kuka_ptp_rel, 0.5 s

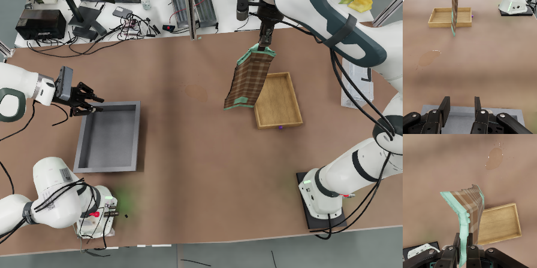R joints 32 -5 10 -77 1 72 -35, 357 -197 591, 0 -1 -100, 98 -22 0, 12. L joints 115 85 -119 -155 28 113 52, 328 405 354, 0 -71 -71, -100 0 0, 37. Camera -183 30 1201, 38 -2 -92, -8 -100 -1

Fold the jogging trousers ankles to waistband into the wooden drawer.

R: PTP_REL {A1 -2.04, A2 -5.67, A3 -3.80, A4 -4.56, A5 0.59, A6 -0.91, A7 -2.50}
R: GRIP(0.0)
L: GRIP(35.9)
